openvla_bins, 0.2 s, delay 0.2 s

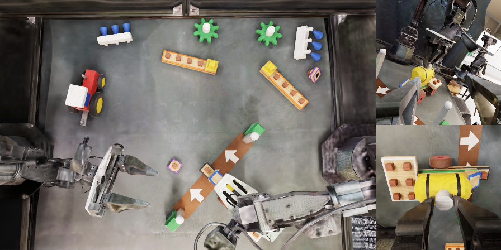R 121 169 695, 1 14 99, -72 -68 10, 24. L -81 132 646, 97 13 -19, -22 77 -60, 64. Camera 861, -1 -12 -99

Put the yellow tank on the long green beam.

128 128 130 128 128 128 1 128 128 128 128 128 128 255
